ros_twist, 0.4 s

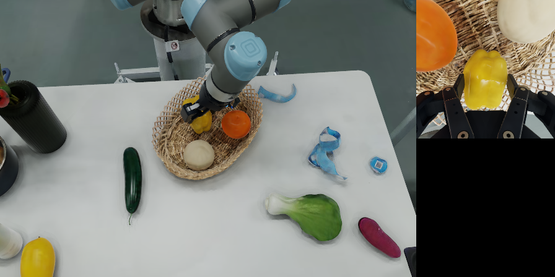R 354 248 62, -2 -32 -95, 82 -55 17, 65. Camera 793 462 858, -43 -19 -88, -41 91 1

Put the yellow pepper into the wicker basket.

twist: {linear: {x: -0.001, y: 0.002, z: 0.187}, angular: {x: 0.01, y: -0.01, z: 0.00}}
gripper: {position: 0.088}
